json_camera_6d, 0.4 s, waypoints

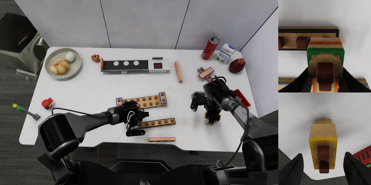R 335 98 776, 33 51 80, 36 -85 39, 49. L -28 124 831, 0 25 97, -99 12 -3, 31. Camera 859, -1 -42 -91
{"right": {"position": [0.335, 0.098, 0.776], "rotation": [-0.874, -0.157, 0.460, 0.359, -0.847, 0.393], "gripper": 0.049}, "left": {"position": [-0.028, 0.124, 0.831], "rotation": [0.126, 0.960, -0.248, -0.992, 0.122, -0.032], "gripper": 0.031}}

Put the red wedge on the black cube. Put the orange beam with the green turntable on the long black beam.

{"right": {"position": [0.335, 0.098, 0.776], "rotation": [-0.874, -0.158, 0.460, 0.359, -0.847, 0.391], "gripper": 0.050}, "left": {"position": [-0.031, 0.127, 0.840], "rotation": [0.132, 0.959, -0.250, -0.991, 0.125, -0.043], "gripper": 0.000}}
